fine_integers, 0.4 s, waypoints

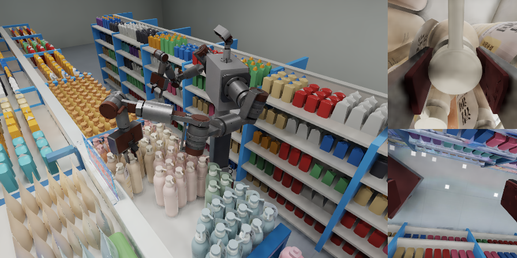R 404 -427 99, 29 3 -96, 60 -79 16, 84. L 598 453 221, -1 1 -100, 72 69 0, 32. Base. Camera 505 1305 932, -19 -80 -56, -97 23 0
40450,-42679,9923,28721,9969,4403,8400,59817,45313,22056,-12333,-28786,-27,3241,0,0,0

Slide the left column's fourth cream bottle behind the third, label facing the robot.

40453,-42672,9920,28719,9955,4394,8400,58863,44464,22044,-15096,-27401,-128,2166,-27,5,3
